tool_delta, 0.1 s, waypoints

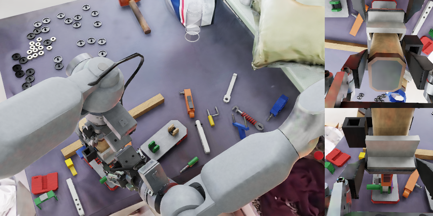R -132 832 388, -59 49 64, 73 0 68, 66. L -151 768 409, -12 98 14, -73 1 -69, 52. Camera 1030, 0 84 55, 100 0 0

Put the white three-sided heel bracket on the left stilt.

R500500501500499500486 L501501489499501500500
